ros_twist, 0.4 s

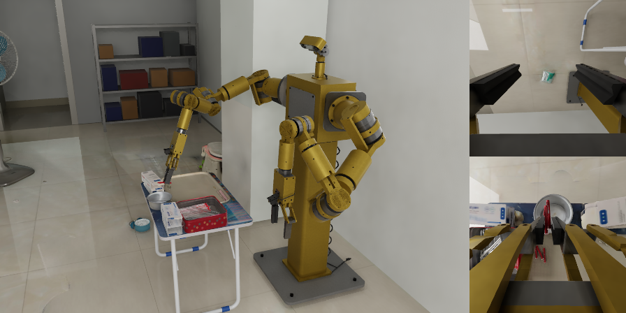R 634 -122 119, 36 14 -92, 5 -99 -14, 12. L 355 476 123, 2 -2 -100, -2 -100 2, 91. Camera 941 1613 866, -32 -88 -34, -94 34 0

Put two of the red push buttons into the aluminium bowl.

right_twist: {linear: {x: 0.063, y: 0.013, z: -0.168}, angular: {x: 0.10, y: -0.19, z: 0.07}}
right_gripper: {position: 0.007}
left_twist: {linear: {x: 0.000, y: 0.000, z: 0.000}, angular: {x: 0.00, y: 0.00, z: 0.00}}
left_gripper: {position: 0.091}
